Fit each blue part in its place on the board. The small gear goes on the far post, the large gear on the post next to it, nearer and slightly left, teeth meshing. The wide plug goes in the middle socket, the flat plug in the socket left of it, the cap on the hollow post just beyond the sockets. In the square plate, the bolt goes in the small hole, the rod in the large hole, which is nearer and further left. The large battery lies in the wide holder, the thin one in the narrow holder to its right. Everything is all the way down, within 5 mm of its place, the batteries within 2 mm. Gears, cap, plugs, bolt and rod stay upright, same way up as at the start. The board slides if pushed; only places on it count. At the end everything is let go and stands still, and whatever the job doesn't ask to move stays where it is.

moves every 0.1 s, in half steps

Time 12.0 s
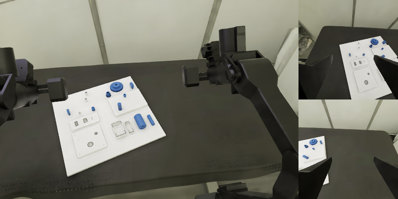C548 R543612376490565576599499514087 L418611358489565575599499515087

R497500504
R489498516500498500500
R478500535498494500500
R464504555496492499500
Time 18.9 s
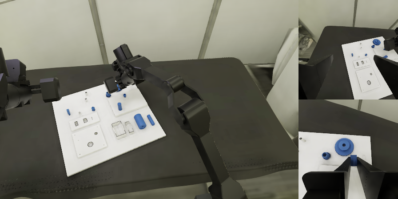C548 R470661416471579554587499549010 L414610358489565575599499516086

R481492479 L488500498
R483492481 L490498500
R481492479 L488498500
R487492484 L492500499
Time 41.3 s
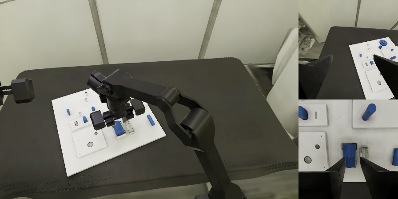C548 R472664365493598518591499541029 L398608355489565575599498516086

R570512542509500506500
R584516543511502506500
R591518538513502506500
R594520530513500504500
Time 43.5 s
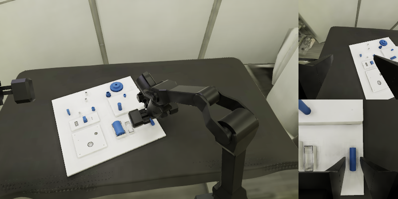C548 R500672375487594532591499541029 L398608355489565575599498516086

R502510498
R500510498
R502510500
R500506500500500500480
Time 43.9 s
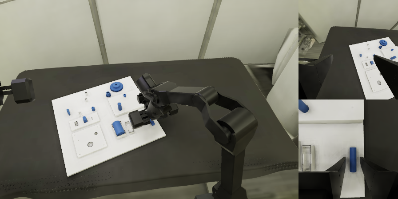C548 R500673375487594532591499541024 L398608355489565575599498516086

R502504498500500500480
R502504498498500500492
hold
hold
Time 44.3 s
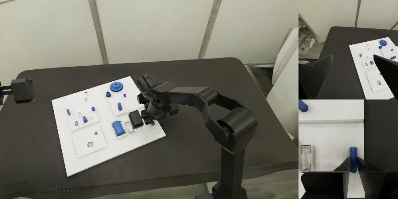C548 R500674375487594532591499541012 L398608355489565575599498516086

hold
R502490498
R500478498
R500480500
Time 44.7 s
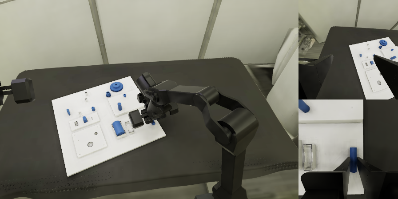C548 R501672375487594531591499541012 L398608355489565575599498516086

R500490502
hold
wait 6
R471494493
R410490468
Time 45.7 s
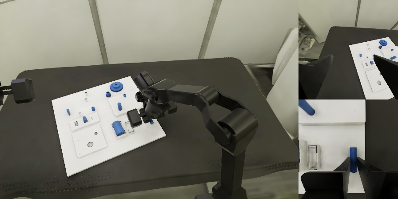C548 R496670373487594531591499541012 L398608355489565575599498516086

R363482446500498502500
R385486446
R448492473
R490500496
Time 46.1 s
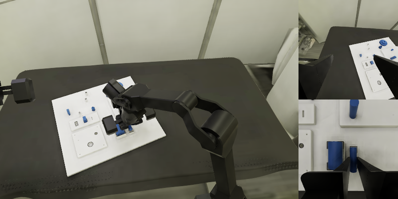C548 R478668365486594531591499542012 L398608355489565575599498516086

hold
hold
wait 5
R500504500
R502506498
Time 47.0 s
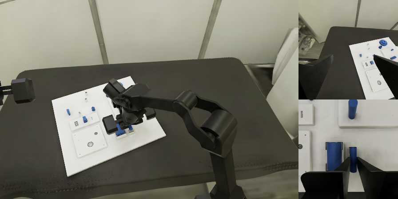C548 R478669366487594531591499542012 L398608355489565575599498516086

R502510498
R502510498502498500500
R500508500
R500510498
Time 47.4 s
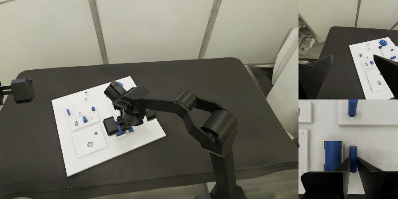C548 R479670366486594532591499542012 L398608355489565575599498516086

R500508500
R500508500
R500508498
R502510498
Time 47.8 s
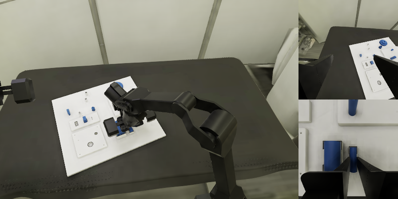C548 R479672366486594532591499542012 L398608355489565575599498516086

R500506500
R500504498
hold
hold
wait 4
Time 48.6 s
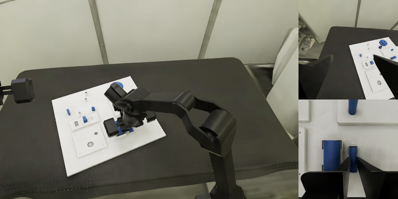C548 R479672366486594532591499542012 L398608355489565575599498516086

R502502500498500500512
R500502500498500500512
R498500500500500500508
hold
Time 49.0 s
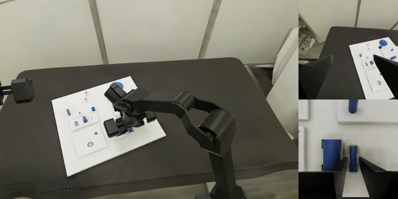C548 R479673365486594531591499542024 L398608355489565575599498516086

hold
hold
R502492502
R502484502
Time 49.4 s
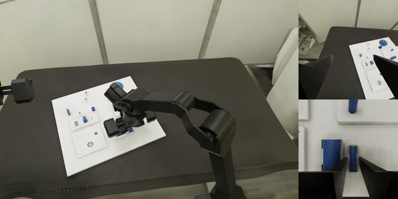C548 R479672366486594531591499542024 L398608355489565575599498516086

R500476500
R500470500
R498478500
R498490500
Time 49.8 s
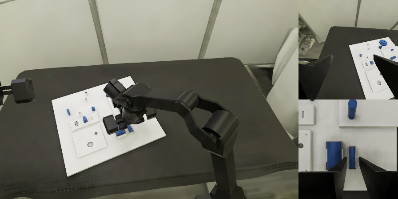C548 R479668366486594532591499542024 L398608355489565575599498516086

hold
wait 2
R509488508502502502500
R534462528505506505500
R569426550512510510500
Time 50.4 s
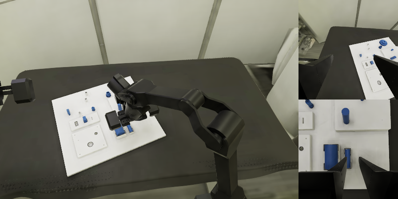C548 R481665368485593533591500540024 L398608355489565575599498516086

R605394563520514516500
R634372561526518517500
R656362551530520513500
R666360528535520510500
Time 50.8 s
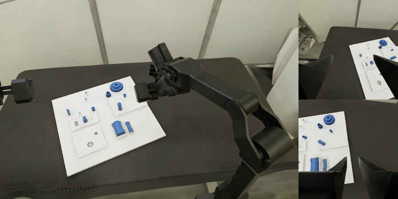C548 R510637381481582553596504528024 L398608355489565575599498516086

R666370504535520506500
R653386484534520502500
R627408471531518499500
R594432469523514498500
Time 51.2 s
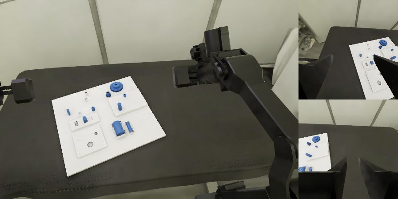C548 R539615378488568573599500515024 L398608355489565575599498516086

R554460479514508498500
R520484489
R503498496
hold
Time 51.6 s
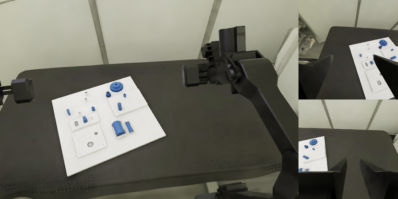C548 R543612376490565576599499513024 L398608355489565575599498516086

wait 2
L505504509498502500500
L519514530492506497500
L542532560485514493500
L569552585477518492500
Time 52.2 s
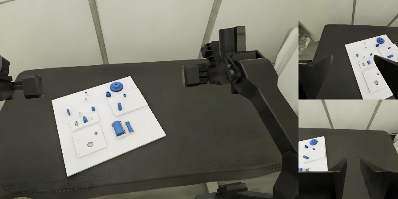C548 R543612376490565576599499513024 L404613364496571570599496509086

L597570598471522491500
L624586604466526494500
L650600597465528500500
L667612581465530504500
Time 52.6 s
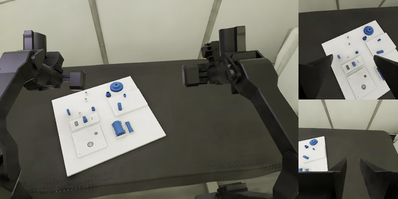C548 R543612376490565576599499513024 L431632383509585551599494492086

L677616559466528508500
L668610537472526511500
L647600517478522510500
L611578503484518509500
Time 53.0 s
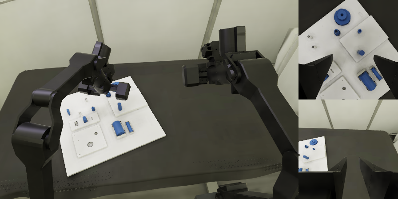C548 R543612376490565576599499513024 L463654389511594532597498475086

L565548497489510506500
L524518500495504503500
L504502503
hold
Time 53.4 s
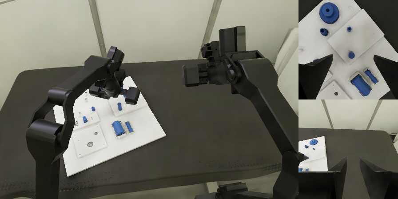C548 R543612376490565576599499513024 L468658389510595529596499472086

hold
hold
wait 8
L500512500500500500460
L498522502502500500460
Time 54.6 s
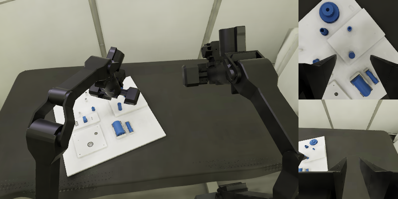C548 R543612376490565576599499513024 L468659389509595529596499472060

L495526503502500500461
L500518502500500500482
L498514502
L498516502
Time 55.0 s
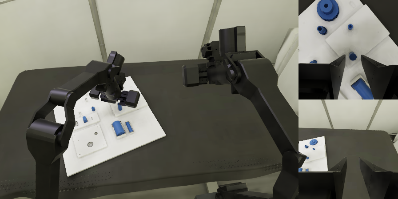C548 R543612376490565576599499513024 L468663390509595529596499472032

L500512502
L500512500
L500512500
L500512500
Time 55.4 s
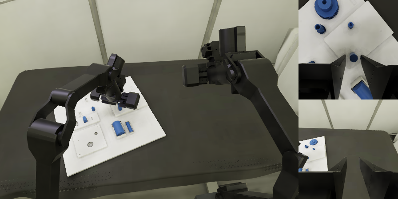C548 R543612376490565576599499513024 L468666390509595529596499472030

L500508500
L500508500
L500506500500500500480
L498502502500500500480
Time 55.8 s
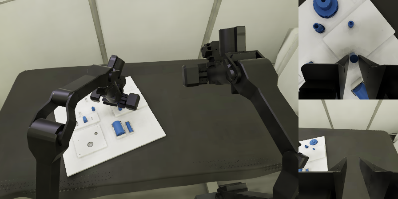C548 R543612376490565576599499513024 L468667390509595529596499473016

L500502500500500500491
hold
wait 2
L498490500
L498478498
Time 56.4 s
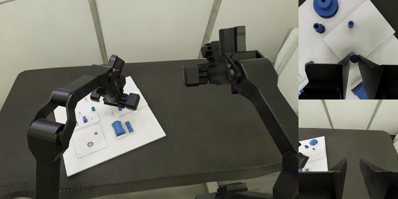C548 R543612376490565576599499513024 L468666390509595529596499473013

L500468500
L502470500
L500482502
L500492502
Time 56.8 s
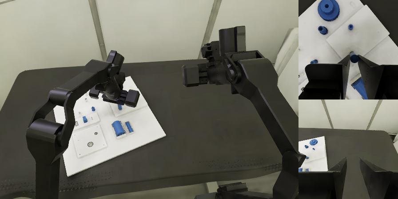C548 R543612376490565576599499513024 L467662390509595529596499473013

L500496502
L500496502
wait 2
L497496495
L484492485
L471490467500496500500
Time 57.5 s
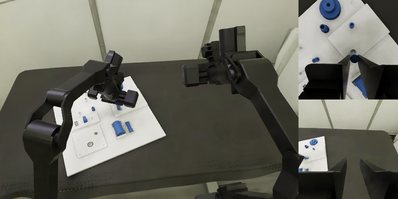C548 R543612376490565576599499513024 L465661387509595529596499473013

L458488448500494500500
L451490433500492500500
L443494419500490500500
L441500409500490500500
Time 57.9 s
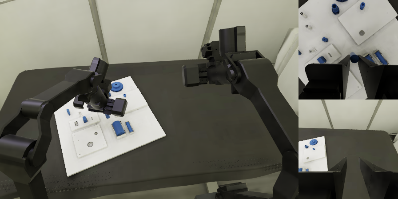C548 R543612376490565576599499513024 L455658373507595530598499478013

L443506405500490500500
L449516404500490500500
L454520411500490500500
L462520425500492500500
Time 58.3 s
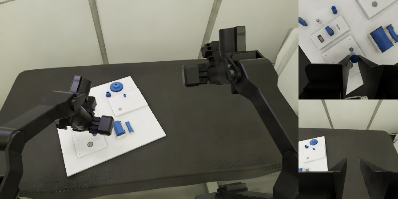C548 R543612376490565576599499513024 L446661355505595530599499485013

L474518441
L486514463500496500500
L494506485
hold
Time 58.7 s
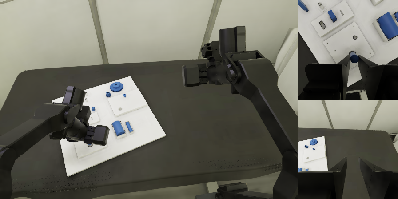C548 R543612376490565576599499513024 L443663348505595530599499487013

hold
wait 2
L500504500
L500506500
L500508498
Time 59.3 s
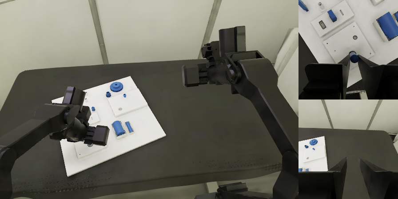C548 R543612376490565576599499513024 L443663348505595531599499487013

L500506498
L500506500
L500508500
L500510502
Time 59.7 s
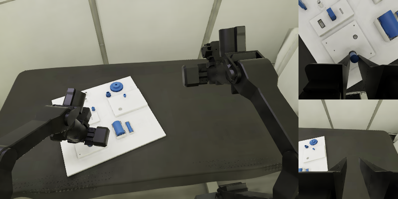C548 R543612376490565576599499513024 L443664348505595531599499487013

L500510502
L500510500
L502510498
L500506500
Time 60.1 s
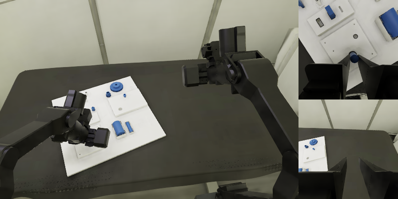C548 R543612376490565576599499513024 L443666348505595531599499487013

hold
hold
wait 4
L500500500500500500512
L500500500500500500512
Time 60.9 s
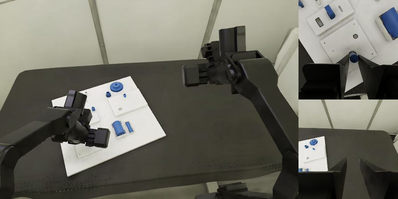C548 R543612376490565576599499513024 L443666348505595530599499487022

L500500500500500500507
hold
hold
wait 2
L500488500500500500505
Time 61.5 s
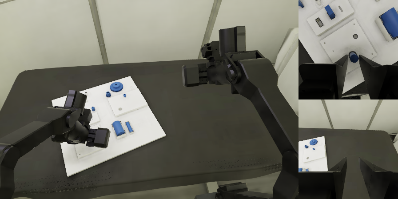C548 R543612376490565576599499513024 L443666348505595530599499487024

L500476500500500500505
L498470498
L500478500
L500484498
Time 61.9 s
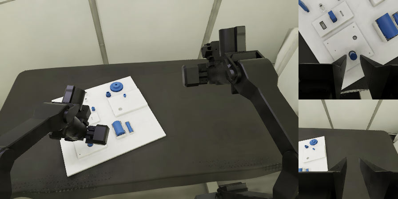C548 R543612376490565576599499513024 L443662348505595530599499487028

L500484498
L498488498
L500494500
hold
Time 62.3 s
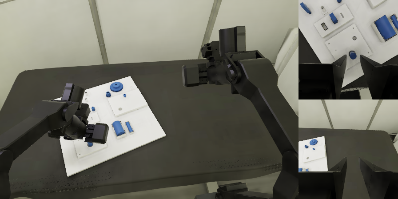C548 R543612376490565576599499513024 L443660348505595530599499487028

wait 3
L501498506
L508492524
L514486547502502500500
L525484569504504501500
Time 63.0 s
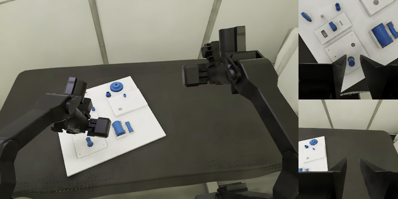C548 R543612376490565576599499513024 L445658355505595531599499486028

L532482587506506499500
L538484600506508499500
L544490609506508499500
L549498614506506499500
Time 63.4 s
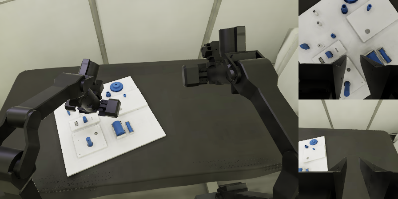C548 R543612376490565576599499513024 L451656373507594535598500482028

L553504615508506499500
L557512607509508497500
L556522599507508497500
L552526588505506497500
